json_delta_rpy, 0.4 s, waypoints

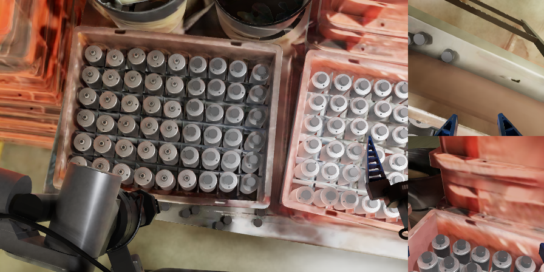R 339 -318 229, 93 25 -27, 27 -96 2, 101. L 197 118 145, 5 -7 -100, -35 93 -8, 29. Camera 180 -12 1020, 17 1 -98, 7 -100 0

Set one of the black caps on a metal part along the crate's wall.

{"left": {"position": {"x": -10.5, "y": -13.2, "z": -5.8}, "rotation": {"roll": 4.8, "pitch": 0.2, "yaw": -8.6}}}
